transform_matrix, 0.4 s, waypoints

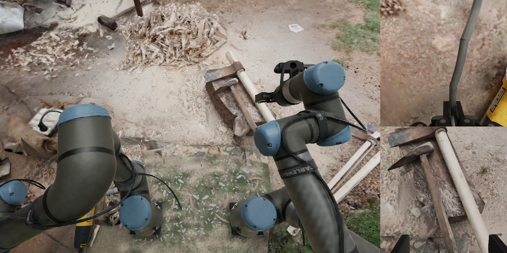R 376 -285 429, 47 0 -88, 0 -100 0, 88. L 3 696 161, 5 3 -100, 45 -89 0, 8. Camera -82 12 1035, 50 2 -87, 1 -100 -2
right matrix: 0.881 0.003 0.473 0.376 0.005 -1.000 -0.001 -0.285 0.473 0.003 -0.881 0.429; gripper: 0.088
left matrix: 0.891 0.452 0.051 0.003 0.451 -0.892 0.029 0.696 0.059 -0.003 -0.998 0.161; gripper: 0.008

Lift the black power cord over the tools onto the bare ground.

left matrix: 0.862 0.503 0.069 -0.082 0.501 -0.865 0.042 0.826 0.081 -0.002 -0.997 0.085; gripper: 0.000
